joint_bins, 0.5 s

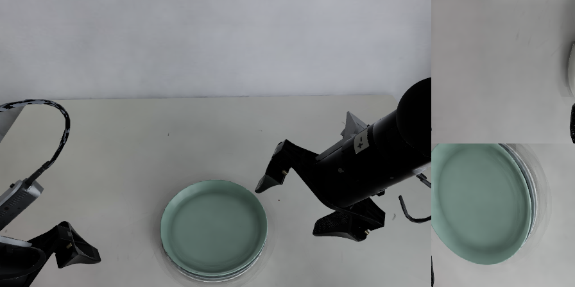R joints 28 81 -59 20 52 44, 246 -92 161, 19 43 -88, -36 -80 -47, 93. L joints 5 59 -24 -40 49 -1, 181 212 81, 25 -41 -88, 45 -75 48, 93. Camera 17 -1 509, 70 2 -71, 2 -100 -1

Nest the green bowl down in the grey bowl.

done
